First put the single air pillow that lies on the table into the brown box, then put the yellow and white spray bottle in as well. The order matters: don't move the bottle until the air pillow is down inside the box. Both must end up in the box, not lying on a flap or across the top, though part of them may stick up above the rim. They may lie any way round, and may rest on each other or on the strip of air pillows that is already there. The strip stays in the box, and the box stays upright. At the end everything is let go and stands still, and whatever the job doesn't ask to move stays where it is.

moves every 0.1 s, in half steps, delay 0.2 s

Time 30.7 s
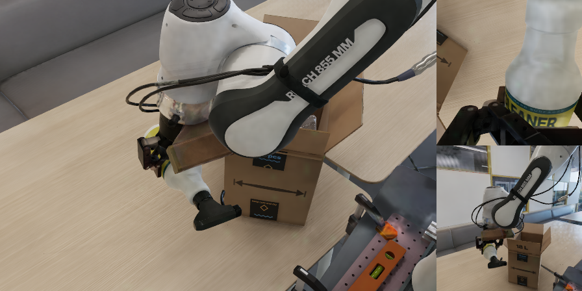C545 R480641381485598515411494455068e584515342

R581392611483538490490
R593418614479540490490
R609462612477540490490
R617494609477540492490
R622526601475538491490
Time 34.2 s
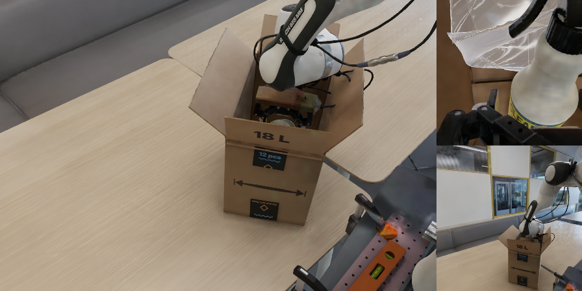C545 R540697457499600492404502529084e577543395

R502496500
R500496498
R500496498
R500498498
hold
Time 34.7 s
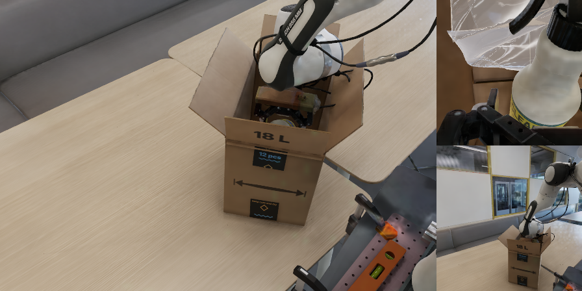C545 R541697457500600491405503530084e577544396

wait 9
R500478498
R500458498
R500426496
R500402496
R501372492
R501352488
R504334484
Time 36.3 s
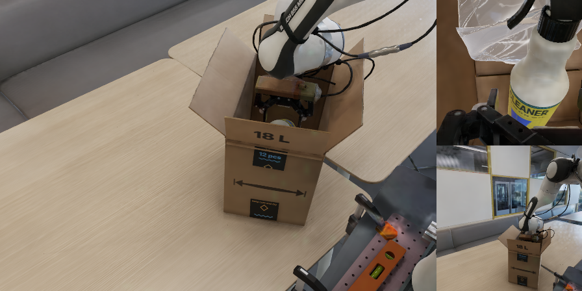C545 R541688458501600491404503529084e578539392

R504324482
R502330480
R500338480
R500356482
R498372484
